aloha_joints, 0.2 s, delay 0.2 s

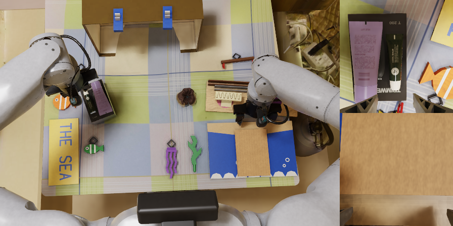R joints -18 -36 -21 -90 -22 -49 60, 283 -261 36, -34 0 -94, 2 100 0, 69. L joints 8 -27 8 -103 15 -29 -74, 383 261 160, 0 0 -100, -33 94 -1, 26. Camera 91 11 1116, 22 -1 -98, -5 -100 0
[0.136, -0.468, 0.139, -1.798, 0.257, -0.512, -1.289, 0.32, -0.306, -0.629, -0.367, -1.578, -0.378, -0.857, 1.043, 0.83]

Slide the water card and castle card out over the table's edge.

[0.136, -0.468, 0.139, -1.798, 0.257, -0.512, -1.289, 0.31, -0.312, -0.636, -0.372, -1.569, -0.396, -0.854, 1.026, 0.85]
